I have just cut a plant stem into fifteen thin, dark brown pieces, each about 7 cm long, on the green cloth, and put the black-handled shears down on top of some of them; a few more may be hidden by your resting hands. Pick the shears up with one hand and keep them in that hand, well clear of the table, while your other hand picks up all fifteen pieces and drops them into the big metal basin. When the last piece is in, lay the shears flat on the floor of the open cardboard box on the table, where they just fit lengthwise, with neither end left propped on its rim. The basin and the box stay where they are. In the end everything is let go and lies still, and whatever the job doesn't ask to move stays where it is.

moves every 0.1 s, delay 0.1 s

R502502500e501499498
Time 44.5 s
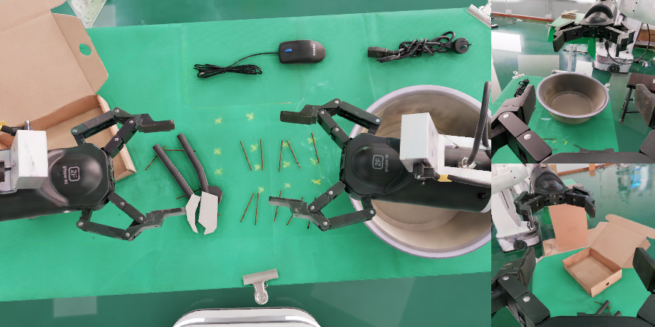C581 R503627274402511514515513598099e609616210 L484629270598513514515489402100e381617206

R509509502498502498500e503498494
R520517504497505495500e507495487
R531527504495508492500e510492480
R541536503493509489500e513487476
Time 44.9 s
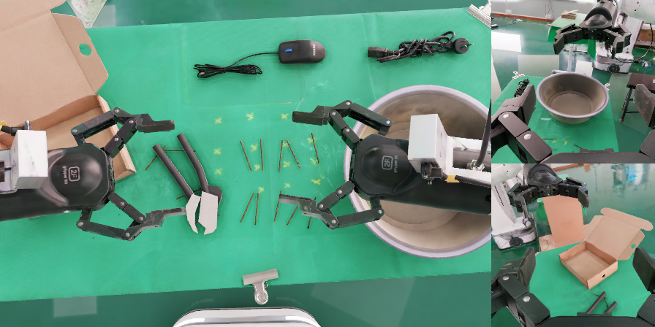C581 R510633276403517519522515596099e611614206 L484629270598513514515489402100e381617206

R550543500492510487500e515482474
R560546497491511484500e516477471
R568548492490511481500e516471471
R575547488490511479500e516464473
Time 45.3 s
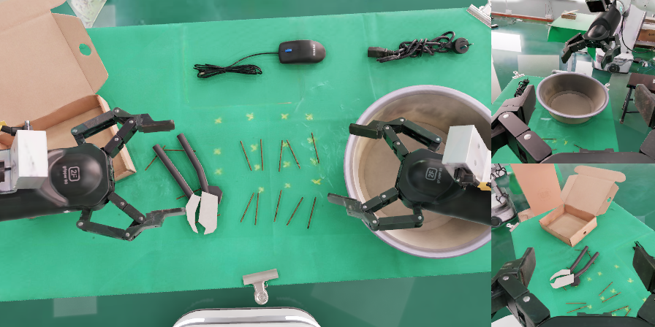C581 R533650276413540530540519590099e617605196 L484629270598513514515489402100e381617206

R581544483489510477500e515458477
R584539479489508475500e513453484
R585531478490505473500e510449492
R583524478489502473500e507447502
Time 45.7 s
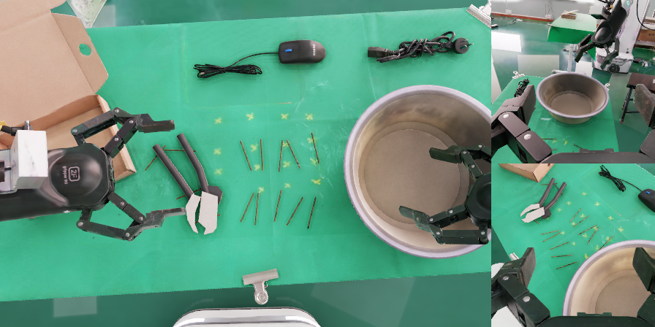C581 R567665270437571532556513582099e622588189 L484629270598513514515489402100e381617206

R578516482490500473500e504447511
R572504492492498472500e500449518
R559502495491494473500e496451529
R547502500491490475500e492459539
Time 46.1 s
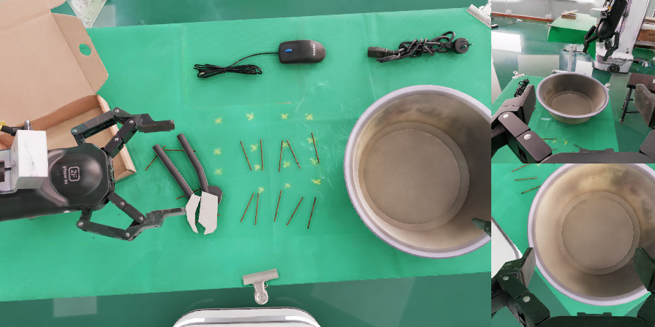C581 R596669267468592522556500583099e622569196 L484629270598513514515489402100e381617206

R532502509492488478500e489468545
R517505515493486481500e485476549
R502509520494484484500e482485551
R488513523495483487500e480494552
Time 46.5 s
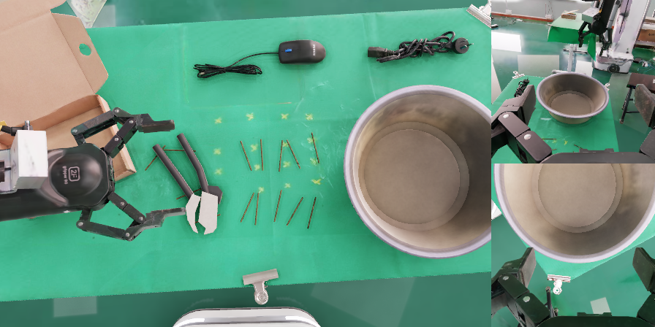C581 R604670274493599511538493592099e617559214 L484629270598513514515489402100e381617206

R476518522495483490500e479502551
R467523519495483493500e477509548
R460526516496484496500e477514543
R456528511496486498500e478517537
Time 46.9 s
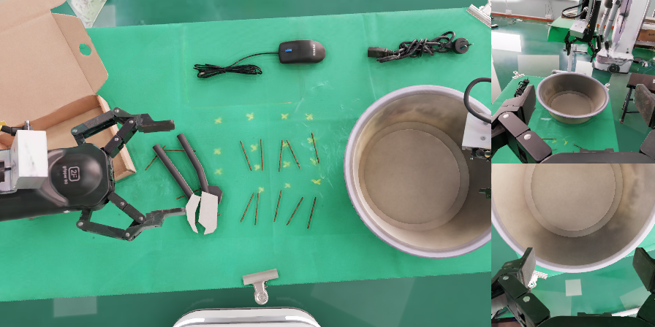C581 R591678282501600505515495599099e608560232 L484629270598513514515489402100e381617206

R456527507496488500500e480519532
R459524503497489501500e482518525
R466520501498492501500e486516518
R474515500498494501500e489512513
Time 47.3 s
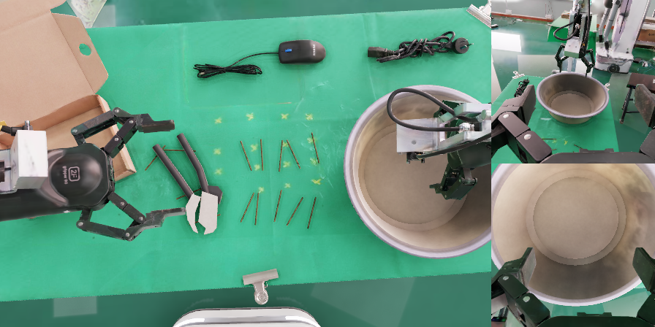C581 R574687284500600501500499600099e601566242 L484629270598513514515489402100e381617206

R484509499499497501500e493508508
R494504500e498503503
R499502500
hold
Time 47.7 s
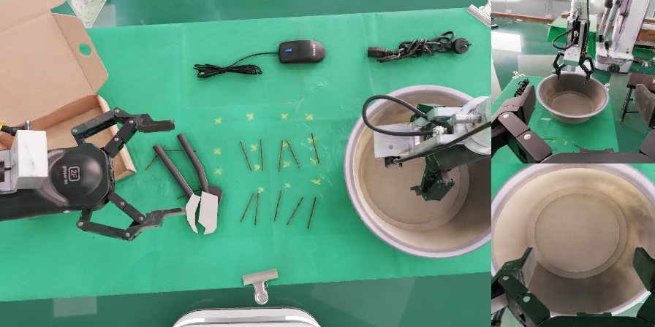C581 R570689284499600500498500600099e599569244 L484629270598513514515489402100e381617206

hold
hold
L499508501502502503483
L498517501504505507483
L496534503508510514487
